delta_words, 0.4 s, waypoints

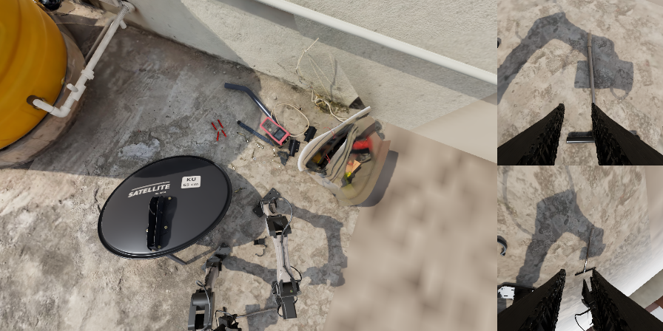R 147 1093 -467, -7 88 -47, 26 -44 -86, 40. L -71 1197 -637, 62 77 12, 17 2 -99, 39. Camera 1301, 0 99 17, 100 0 0

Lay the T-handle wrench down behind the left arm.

R right 0 open 1 L left 4 up 3 away 2 tipnear 1 tipleft 2 open 1
